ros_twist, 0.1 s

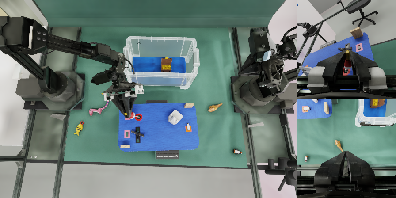R -28 -272 311, 0 43 -91, 100 1 0, 0. L -152 119 210, -95 -19 -24, -6 88 -47, 5. Camera -302 24 873, 30 2 -95, 2 -100 -1

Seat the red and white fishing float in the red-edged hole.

right_twist: {linear: {x: 0.000, y: 0.000, z: 0.000}, angular: {x: 0.00, y: 0.00, z: 0.00}}
right_gripper: {position: 0.000}
left_twist: {linear: {x: 0.002, y: -0.043, z: 0.016}, angular: {x: 0.52, y: 0.03, z: 0.04}}
left_gripper: {position: 0.000}
